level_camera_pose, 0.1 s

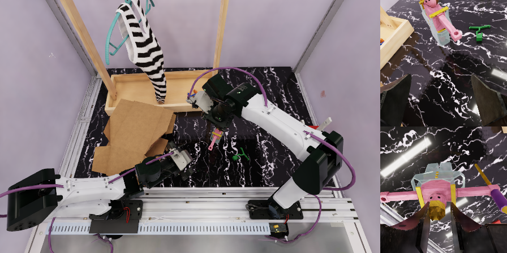R 103 668 393, -21 93 28, 51 -14 85, 28. L -14 712 299, 79 16 60, 55 26 -79, 88. Camera 853, -1 86 51, 100 2 0
R526667348479593528551486585028 L497678325579516560555526421088

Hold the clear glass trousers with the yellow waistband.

R526665348467591526526482595009
